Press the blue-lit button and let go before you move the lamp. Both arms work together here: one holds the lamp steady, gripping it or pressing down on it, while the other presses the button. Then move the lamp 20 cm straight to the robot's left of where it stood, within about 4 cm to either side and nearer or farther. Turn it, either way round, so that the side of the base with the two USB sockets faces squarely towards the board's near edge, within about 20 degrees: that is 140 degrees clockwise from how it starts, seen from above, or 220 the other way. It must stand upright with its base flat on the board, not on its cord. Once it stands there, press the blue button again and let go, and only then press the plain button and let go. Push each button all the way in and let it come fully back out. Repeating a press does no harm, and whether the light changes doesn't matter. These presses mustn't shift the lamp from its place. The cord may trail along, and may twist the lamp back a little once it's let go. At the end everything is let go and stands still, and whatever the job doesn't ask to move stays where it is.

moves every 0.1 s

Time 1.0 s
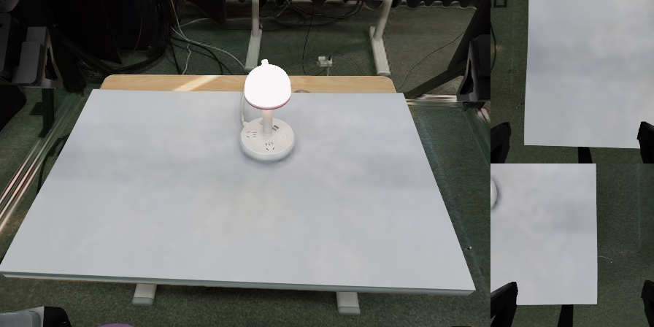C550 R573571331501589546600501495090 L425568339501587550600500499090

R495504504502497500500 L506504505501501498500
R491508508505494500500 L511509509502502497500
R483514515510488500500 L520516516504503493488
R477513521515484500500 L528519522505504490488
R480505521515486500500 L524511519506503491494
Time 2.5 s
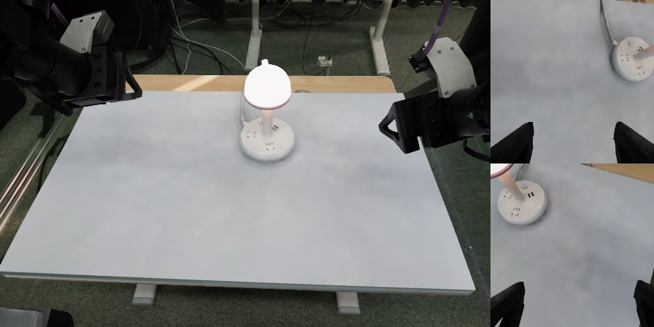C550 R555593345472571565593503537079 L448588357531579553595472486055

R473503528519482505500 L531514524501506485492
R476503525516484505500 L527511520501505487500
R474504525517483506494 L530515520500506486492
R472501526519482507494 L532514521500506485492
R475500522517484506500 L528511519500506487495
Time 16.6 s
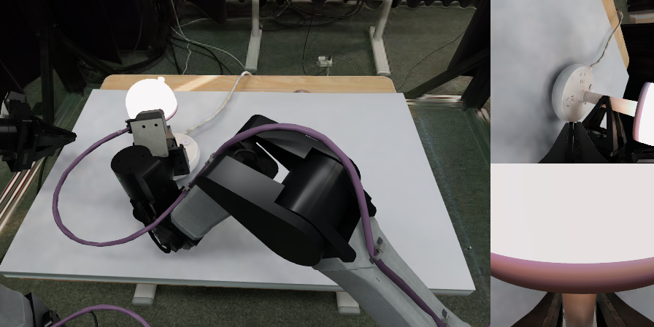C550 R454618370490507599599495510022 L418611358561557555546418533000

R501497502
R501499502
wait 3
R500505500
R500511500
R500517499499499498490
R500523499498499497490
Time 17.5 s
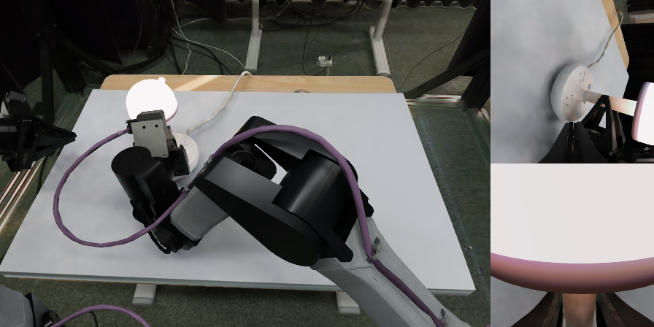C550 R454619370491507599599495510022 L418611358561557555546418533000

R502527498497499495490
R502527497496499493490
R502527497495499492490
R502526497495499492490
R502526498495499492490
R502526498495499492490
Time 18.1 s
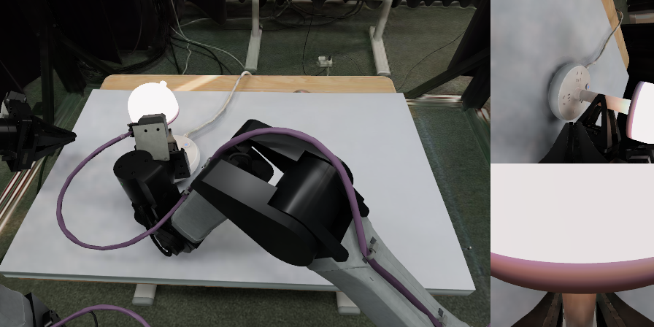C550 R454620370491506599599496510022 L418611358561557555546418533000

R501514499497499496540
R499502500499499499540
R499503500499499499540
R500505499499499498516
R501509494498497497511
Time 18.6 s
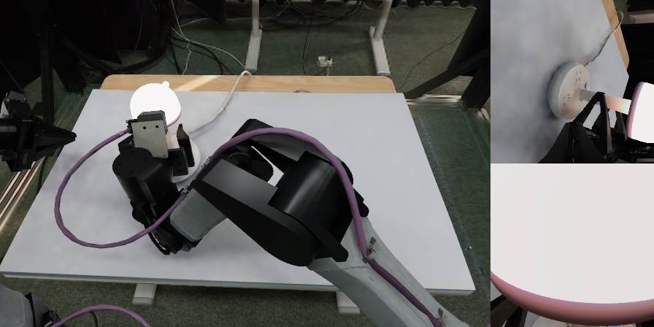C550 R453618371491504599600499509074 L418611358561557555546418533000

R502511490497495497500
R504513485497490497500
R506512481496486497500
R506505482497481499500
R503496484499477500500
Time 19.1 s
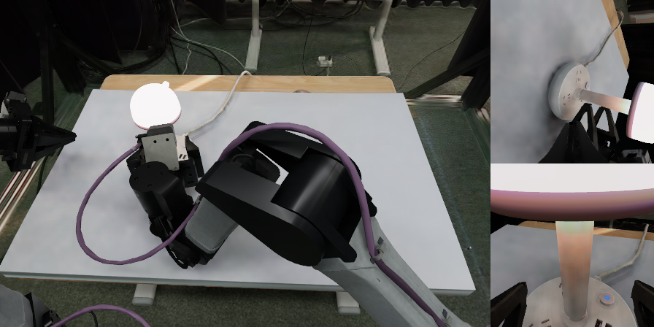C550 R456622365479507598598498521075 L418611358561557555546418533000

R502493487499473501500
R504495490499472500500
R503498492499471498500
R499499492500470498500
R497501492500469497500
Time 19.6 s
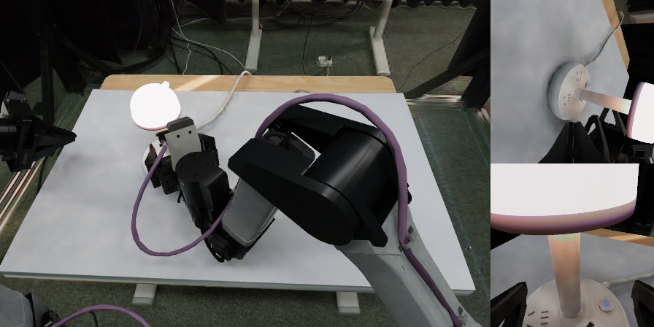C550 R458620365452506587588502548075 L418611358561557555546418533000

R497502491500468497500
R497502490500468496500
R497502489500468496500
R496502488500468496500
R497503487499467496500
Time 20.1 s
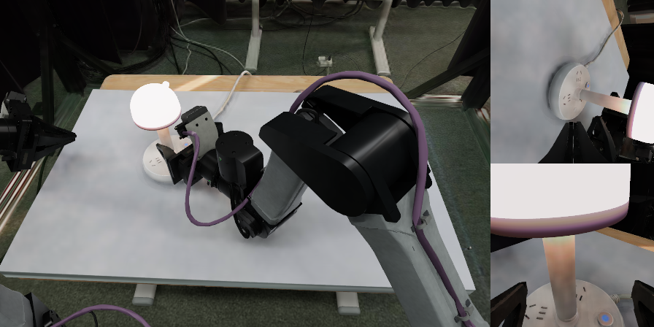C550 R460620367427504568568502573075 L418611358561557555546418533000

R497503487499468496493
R496504488499468496493
R495508487498471495494
R495515486497475494500
R496522484495482493500
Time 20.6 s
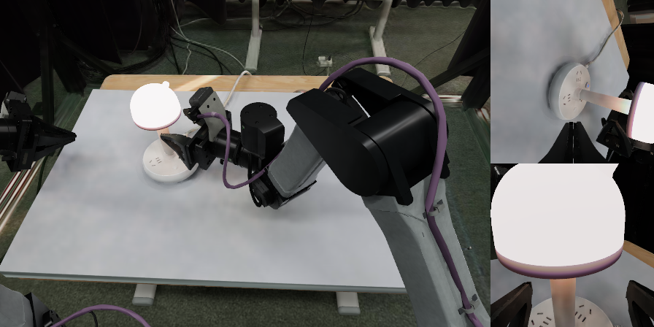C550 R459613368410499544544498590068 L418611358561557555546418533000

R497527484493488493500
R499530486492492492500
R501530490492495493500
R502529492493496493500
R502528493493497493500
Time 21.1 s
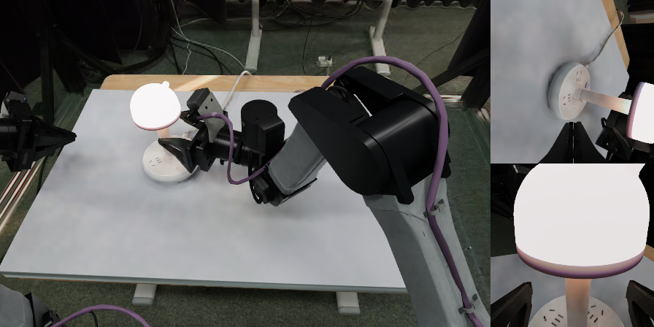C550 R458615365407501537537498593068 L418611358561557555546418533000

R503526494494498494500
R503522496494499495500
R503516497496500497500
R502509498498500498500
R501503499
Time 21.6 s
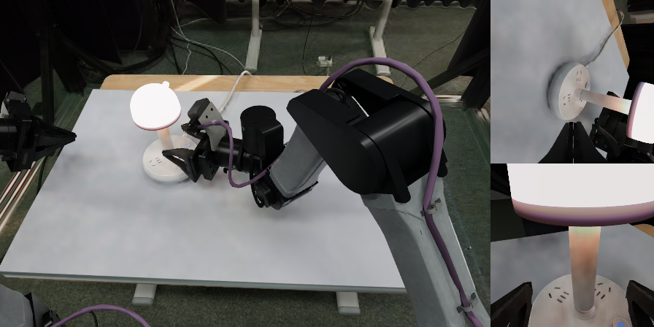C550 R459621364407508535536501593068 L418611358561557555546418533000

hold
R501498500
R500497500
R500497500
R500497500
R500497500
R500497500
R500496500
R500497501
R500496501
R500496501
R500496501
R500497500
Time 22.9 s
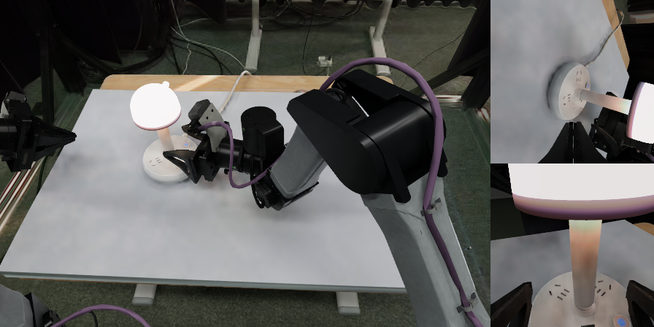C550 R459621364407508535536501593068 L418611358561557555546418533000

R500497500
R500497500
hold
hold
R494498505500500500492
R488498509500500500492
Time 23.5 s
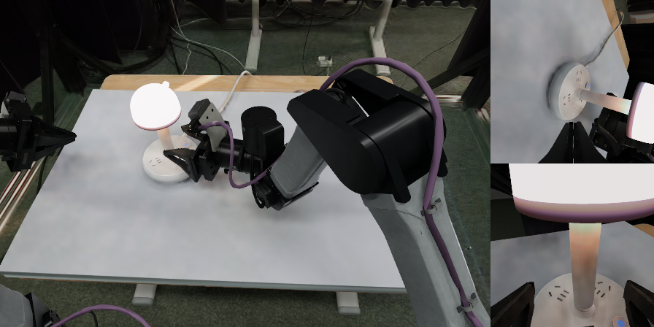C550 R459621364407507536536500593062 L418611358561557555546418533000

R481497513500500500488
R476501514499500500492
R479511511496501498493
R480518505495500497500
R485518501494500497500
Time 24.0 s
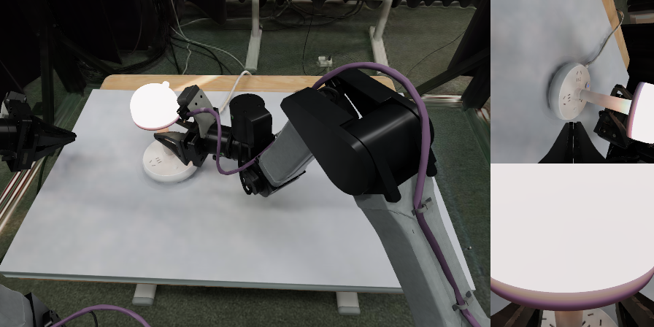C550 R454617369407504536535498593050 L418611358561557555546418533000

R489516501495500497500
R493513501496501497500
R494512501496501498500
R494511500496501498500
R493511500497501498500
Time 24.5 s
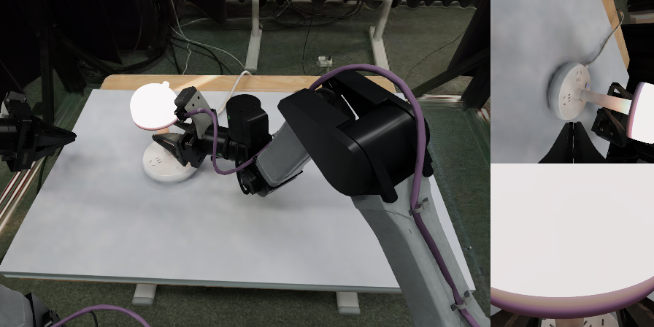C550 R453618369407505536536499593050 L418611358561557555546418533000

R494510499497500498460
R496507499498500499460
R499504500499500500469
R501503501499501500479
R501503501499501500479
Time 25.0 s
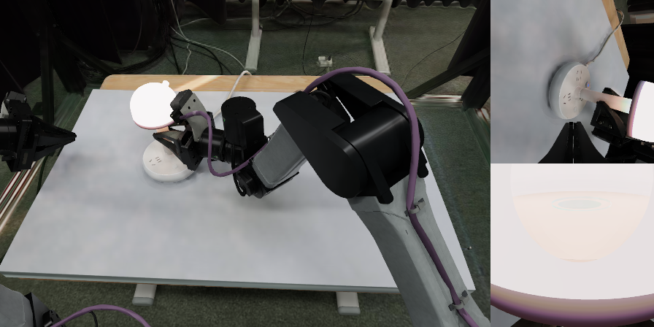C550 R451620369407506536536499593022 L418611358561557555546418533000

R501503501499500500479
R501496501500502500490
R501490502501503501490
R500478502502506503490
R500466503504509504490
R501459503505513505490
R503453502506515505490
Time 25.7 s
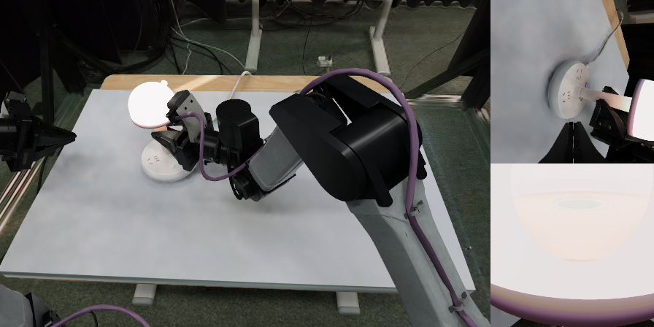C550 R450620370410508543543500590022 L418611358561557555546418533000

R504455502506520505490
R505457503506523505490
R505459502506525505490
R507461503506527505490
R508464504505528505490
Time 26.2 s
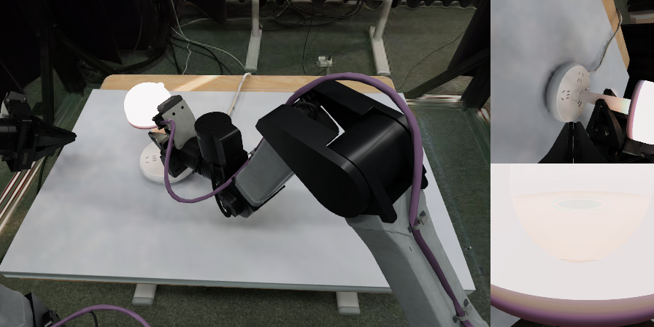C550 R450619369425511565565498576023 L418611358561557555546418533000

R510466505505529505490
R512468505504530505490
R514470506503531505490
R515472507503531505490
R515473508503532505490
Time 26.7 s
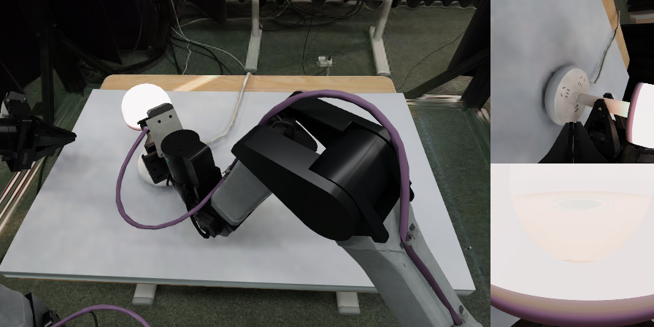C550 R450619369449512585585497552023 L418611358561557555546418533000

R514474508503532505490
R513474507504532505490
R513475506505532506490
R513475505505532506490
R514475504505532506490
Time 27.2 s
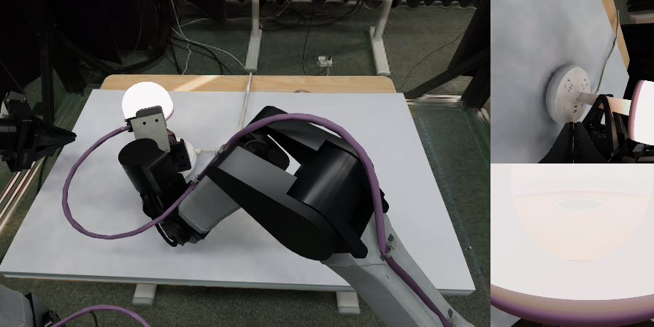C550 R452619371481512597598494520023 L418611358561557555546418533000

R514475503505532506490
R514475500505530506490
R512475498506528506490
R511477500505522506490
R510477505505517506490
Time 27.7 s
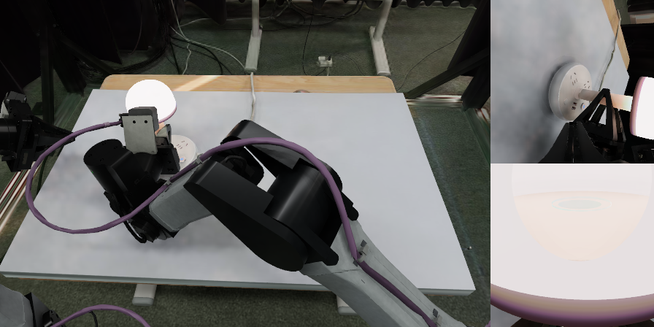C550 R454619372510510599599493491023 L418611358561557555546418533000

R510478518505511506490
R510479527505508506490
R509480527504505506490
R511481528504504505490
R509482525503503505490
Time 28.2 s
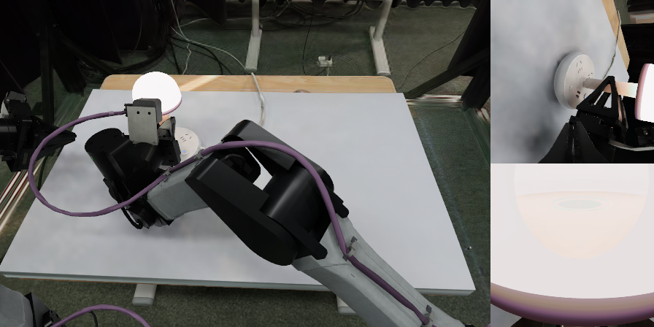C550 R456619379517509598599495484023 L418611358561557555546418533000

R504484522503501504490
R502484518503500504490
R501485516503500503490
R502485514503500503490
R502487513503500503490
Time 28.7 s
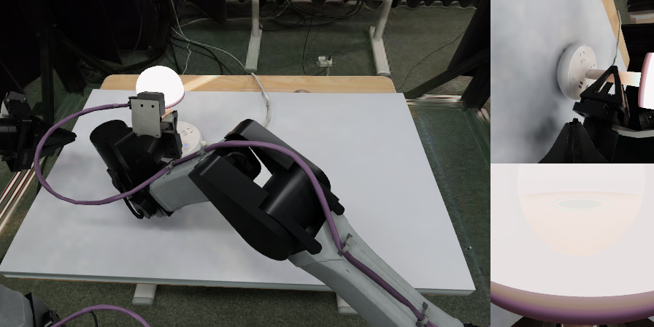C550 R456619384517509598598497483023 L418611358561557555546418534000

R503489513503500502490
R504491514503500502490
R504491514
R504491512
R504491510
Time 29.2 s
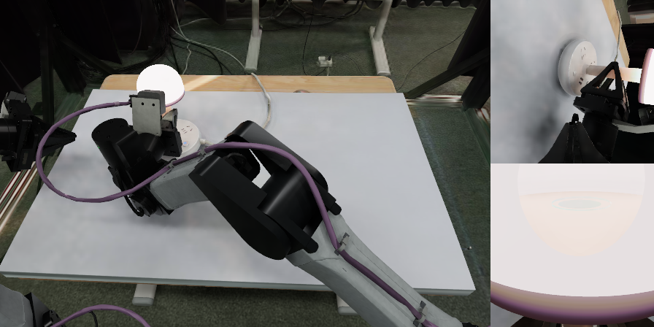C550 R455619385517508598598498483023 L418611358561557555546418534000

R505491509
R505491509
R505491508
R504491507
R503491505
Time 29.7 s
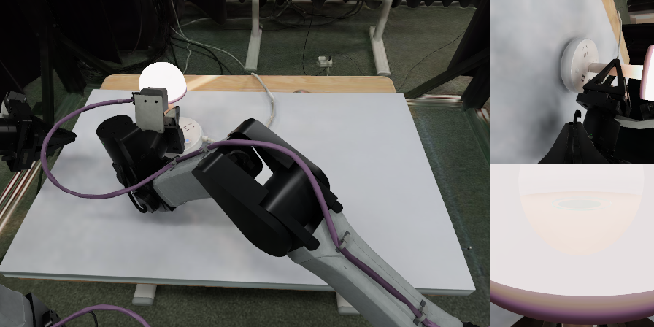C550 R457619387517508598599497483023 L418611358561557555546418534000

R501492502
R499492499
R498492498
R498492498
R498493498
R498493498
R498493498
R499493499
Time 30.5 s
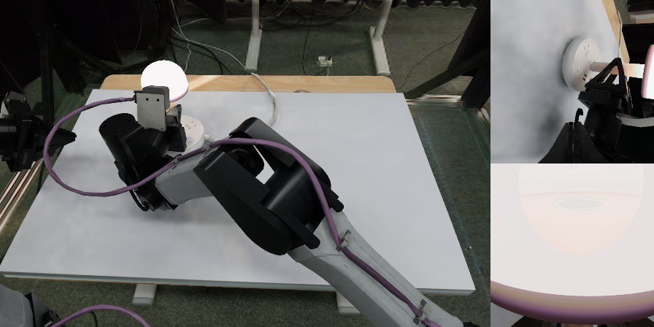C550 R457619388517507598598497483023 L418611358561557555546418534000

R499494499
R500494500
R500495500
R500495500
R500495500
R501495500
R501495500
R500495500
R500496500
R500496500
R500501501
R500506500
R500513500499500499490
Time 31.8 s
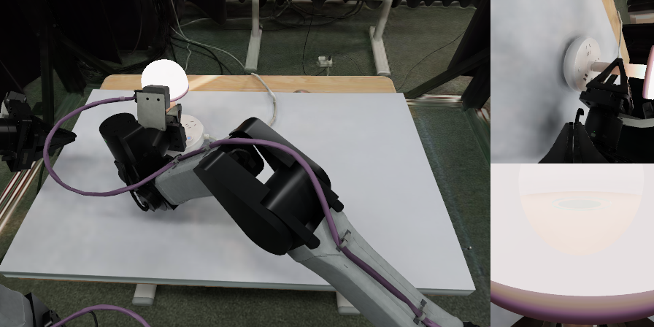C550 R457618388518506598598498482023 L418611358561557555546418534000

R500520499497499498490
R501526499496499496490
R502532498495499494490
R501532498495499494490
R501531498495499494490
R501531498495499494490
R501531498495499494490
R500520499497499497540
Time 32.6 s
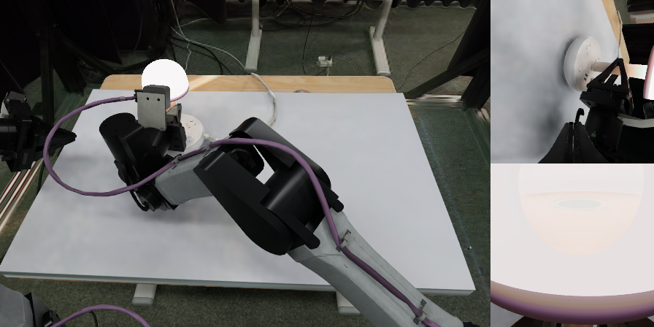C550 R457618388518506598598499482026 L418611358561557555546418534000

R499508500499500500540
R500508500499500500540
R499510500499499498516
R498514493497498497511
R496515486496497496500
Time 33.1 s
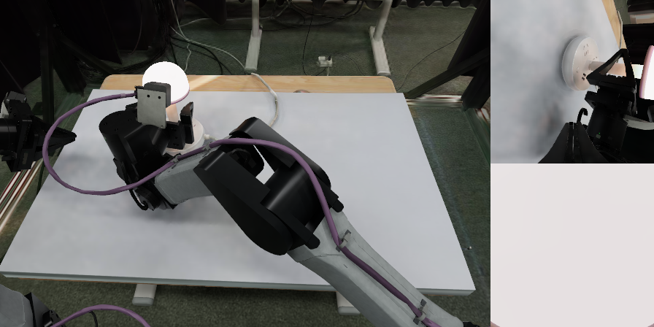C550 R457616388519504598598503481076 L418611358561557555546418534000

R496517474494495495500 L507502502500497500500
R494515463493493495500 L514504504500493500500
R504507461493489497500 L527508507500488501500
R516501464493487498500 L536505512501484502500
R516502479494490499500 L523498515504486503500
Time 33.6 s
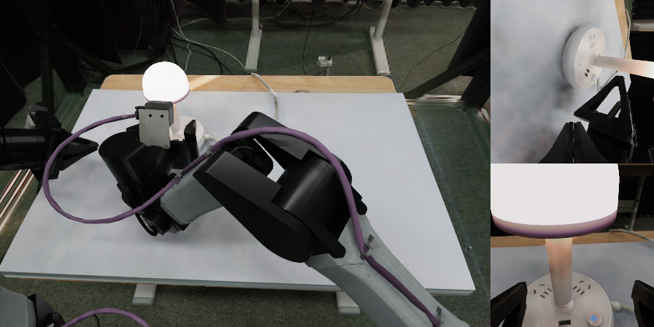C550 R460617375511510599599499489076 L429616356558559556542419541000

R520501487495488500500 L515496520505483503500
R525506490494486499500 L513497522505481503500
R537511488492485496500 L520501519504480502500
R538506490493484497500 L526499519504481502500
R535502489494483498500 L522498521506479502500
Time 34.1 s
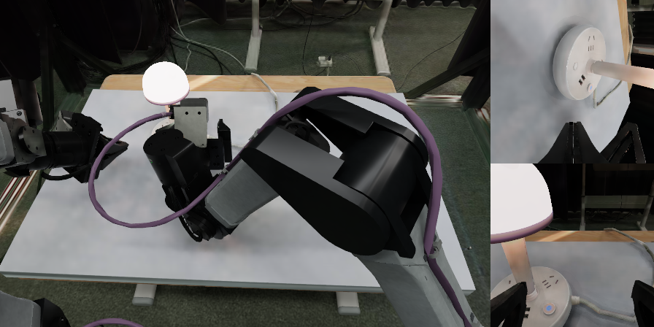C550 R475614370499514599600500501076 L440620360547561564537421549000

R533503487493482498500 L520496522506478502500
R532505486493481497500 L520496521507477502500
R532506485492480496500 L519495522507476502500
R531508484492480495500 L518495521507476501500
R529509483492481494500 L515497519506477501500
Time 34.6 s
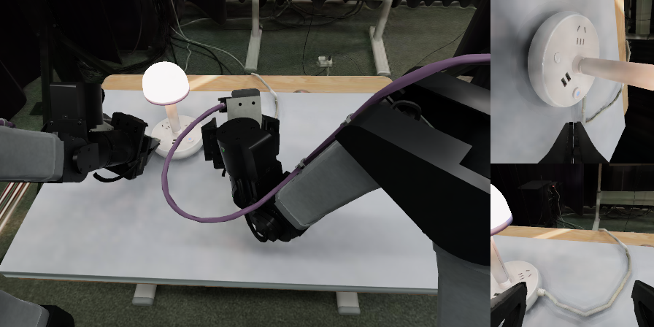C550 R492609366484518597599503516076 L454622365532561572529421554000

R524512483493481494500 L511500516505478501500
R519515483492482494500 L508502513504480501500
R514518485492484494500 L505499512505483500500
R509519485492486494500 L502496512505486500500
R507522486492488493500 L501493512506488500500
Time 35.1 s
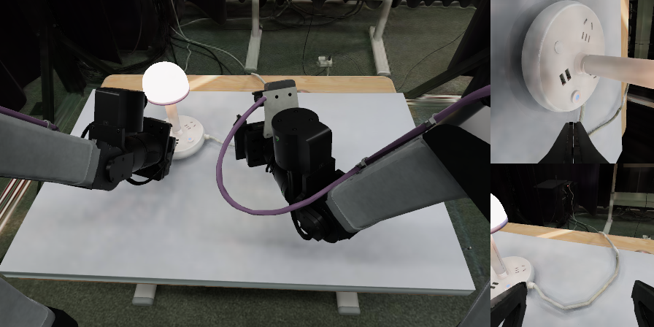C550 R502604364472518594596503528076 L459626367519563575521422559000

R506525486491489493500 L502492512506490500500
R507527487491490492500 L503490512506492500500
R507527487491491493500 L503490511506493500500
R507528487491492493500 L504490510506493500500
R506528487491492493500 L505491510506494500500
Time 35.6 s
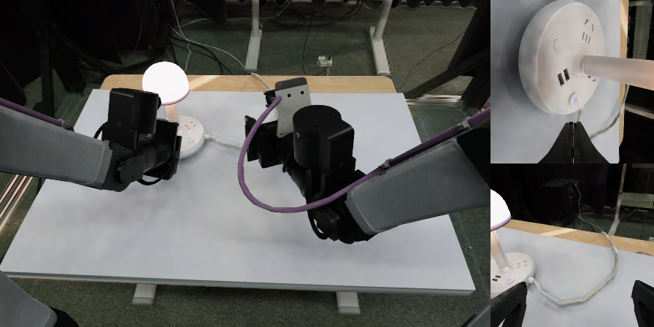C550 R505603362467518593594503533076 L461626368514562577518422560000

R506527487490492493500 L504491510505494500500
R504527488491493493500 L502490509505495500500
R501528488491494493500 L500490508505496500500
R500530489491495493500 L500491507505497500500
R500531489491496493500 L500492506505497500500
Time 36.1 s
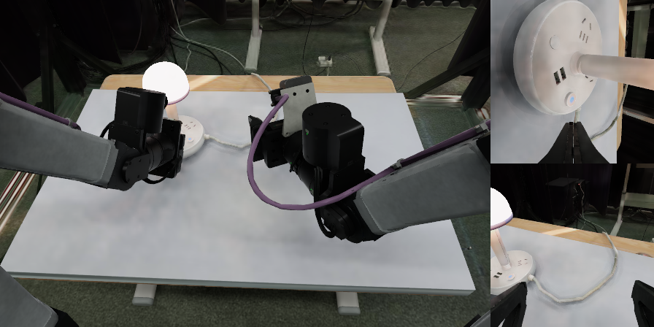C550 R506602362465519592593502536076 L462626369512562578516421560000

R500530489491496494500 L500492506505498500500
R501530490491496494500 L500493505504498500500
R500526491492496495500 L500495504
R500518495494498496500 L500497502
R500510498497499498500
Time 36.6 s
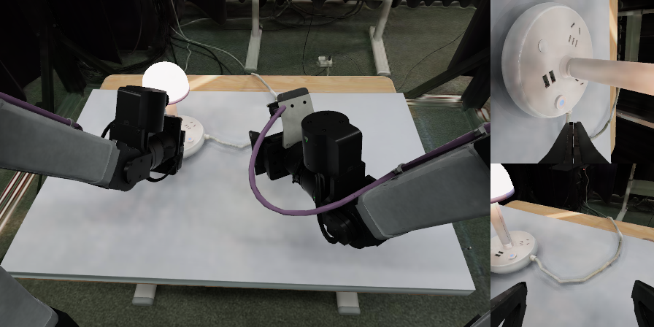C550 R506609359463527589592500539076 L462624371510559580515419557000

R501506500
R500503500
R501503501
R501502501
hold
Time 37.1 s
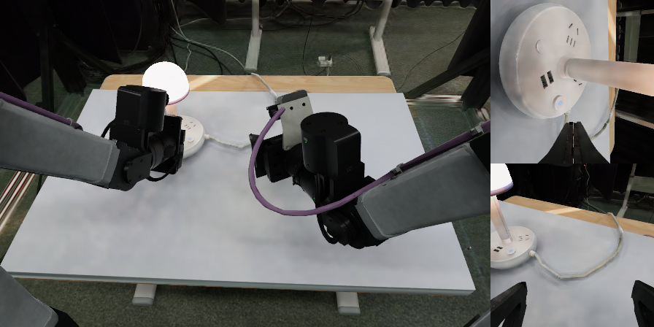C550 R506610359463528588592500539076 L462624371510558581515419557000

hold
hold
hold
hold
hold
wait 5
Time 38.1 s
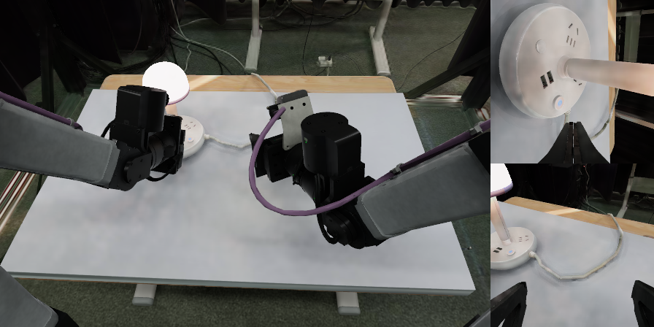C550 R506610359463528588592500539076 L462624371510558581515419557000

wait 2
L502504505
L504508510
L506513516
L507514519
L506510517
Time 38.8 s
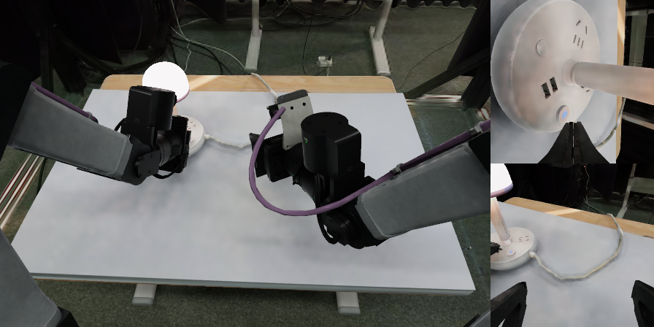C550 R506610359462528588592500539076 L463629375510561579515421559000

L505505514
L503501509503500499500
L502501507
L501504504
L501507503
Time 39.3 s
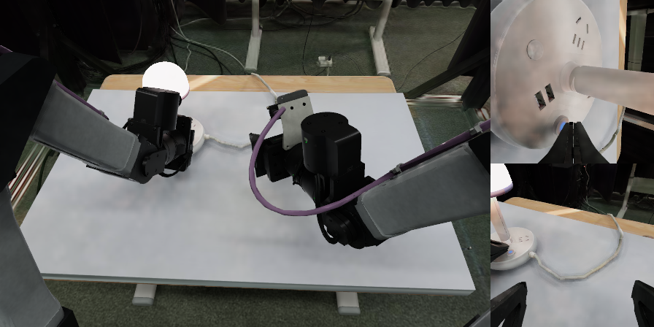C550 R506610359462528588592500539076 L464632378510560580515420558000

L500509501501501500500
L499510499500501500500
L499510497499501500500
L498511495498500501500
L497513493497500501500
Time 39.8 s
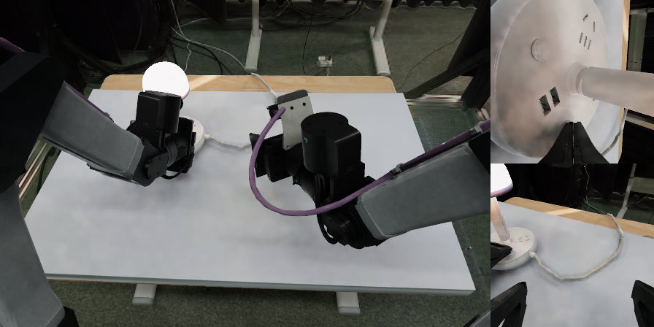C550 R506610359462528588592500539076 L465633378510559580515420558000

L496515491496500502500
L496517490495500502500
L496517489494500502500
L496517489494500502500
L496517489494500502500
L496517490495500502500
L496517489495500502500
L496516490495500502500
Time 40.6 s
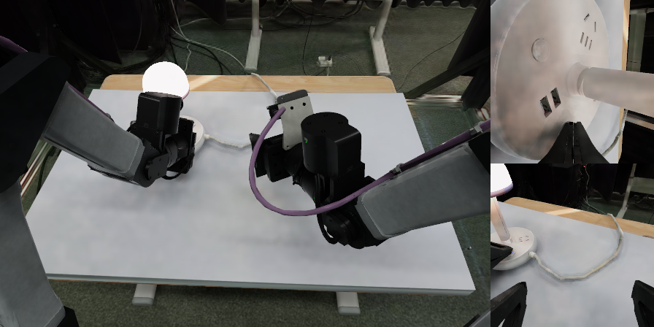C550 R506610359462528588592500539076 L465634379510559580515419557000

L496515489494500502500
L496515490494500502500
L496515490494500502500
L496513491495500502500
L496513491495500502500
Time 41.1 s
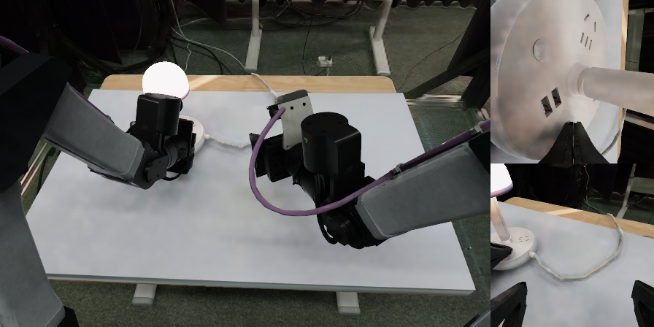C550 R506610359462528588592500539076 L465634378511558581515419557000

L497513492495500502500
L497513492494500502500
L497513492494500502500
L497507494496500502500
L498501495498500501500
L499490498501500500500
L500480502504500499500
L497475502505500499500
L494469504507500498500
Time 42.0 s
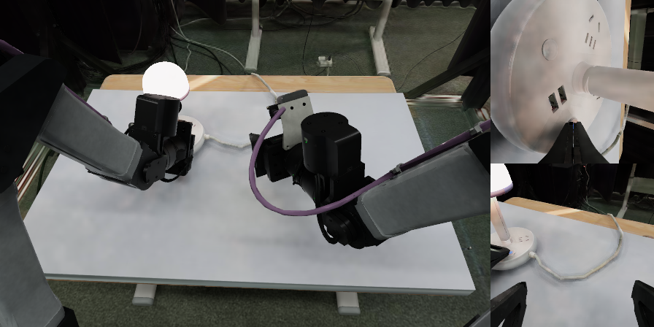C550 R506610359462528588592500539076 L464634377510560580515420558000

L487471503506500499500
L483471504507501499500
L477472507507500499500
L478474509508501499500
L485474512508501499500
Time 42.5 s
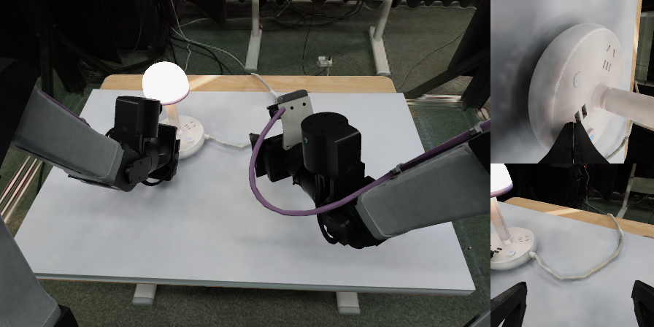C550 R506610359462528588592500539076 L457634373510563577515422561000

L487476514508501500500
L487477515508501500500
L485478516508500500500
L484479516508499501500
L487480516508499501500
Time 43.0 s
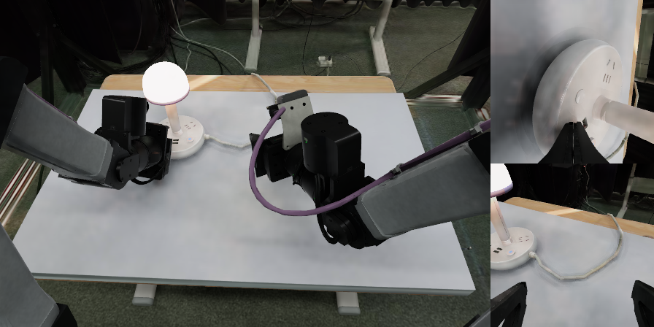C550 R506610359462528588592500539076 L454634374513563576515423562000

L488481516508499502500
L487482517508499502500
L485483517507498502500
L486483517507498501500
L488483516507498502500
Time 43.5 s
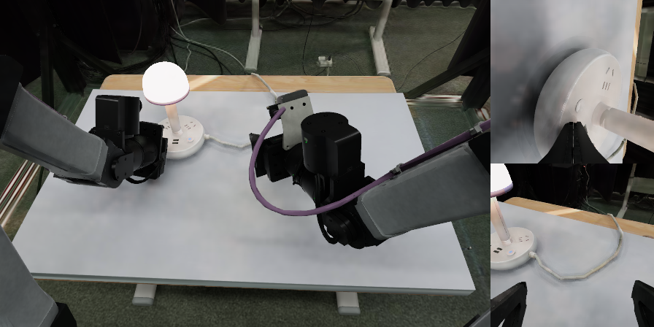C550 R506610359462528588592500539076 L452634374514563576515422561000

L490483516507498502500
L491483516507497502500
L491483516507497502500
L491483516507497502500
L492483514507498502500
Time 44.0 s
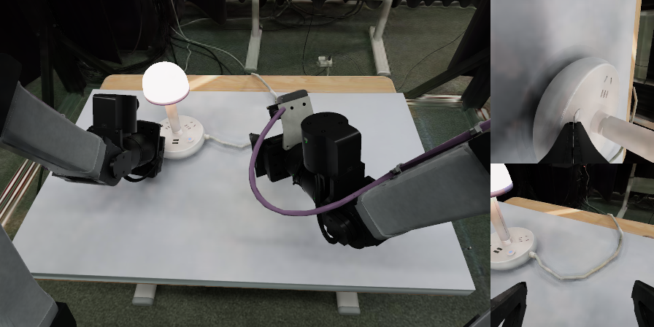C550 R506610359462528588592500539076 L450634375512563577515422561000

L496483512507499501500
L501484510506500500500
L505484509506501499500
L505486508506501499500
L505489505505501499500
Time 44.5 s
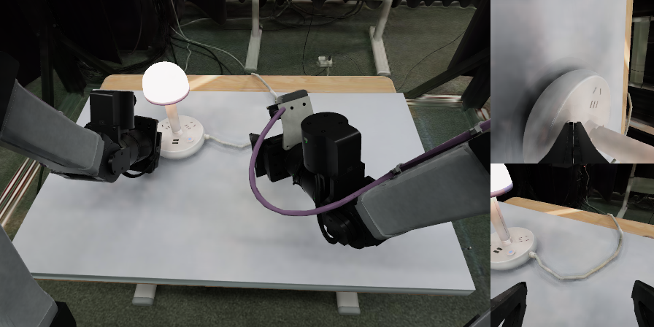C550 R506610359462528588592500539076 L448632378509561579515421559000

L504491504503501499500
L502493502
L502495501
L502496501
L502496500
